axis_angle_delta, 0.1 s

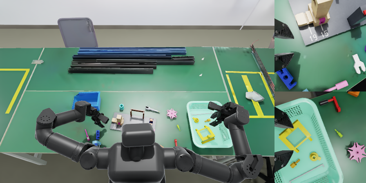R 318 -546 251, 6 16 -98, 94 -35 0, 51. L 342 275 93, -5 -24 -97, -87 49 -8, 33. Camera -161 -12 1384, 54 1 -84, 1 -100 -1

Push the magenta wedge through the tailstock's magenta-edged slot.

right position: 0.0 0.0 0.0; gripper: 5.0
left position: -4.3 4.3 -0.4; rotation: 0.51 -0.41 -0.76 14.5; gripper: 3.2
